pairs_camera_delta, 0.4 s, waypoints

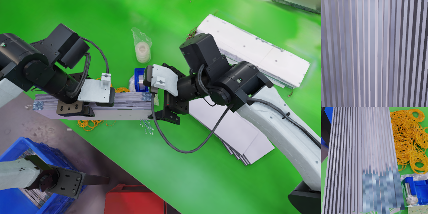R -18 -20 556, -77 21 61, 3 -93 36, 98. L -187 -4 569, 23 34 91, 1 94 -35, 47. Camera 734, 0 -34 -94

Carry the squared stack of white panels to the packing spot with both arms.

R: position x=+17 y=-6 z=-25 rotation rx=+0.5 ry=-0.5 rz=+1.5 grip=+1 | L: position x=+0 y=+0 z=+0 rotation rx=+0.5 ry=-0.1 rz=+0.1 grip=-45
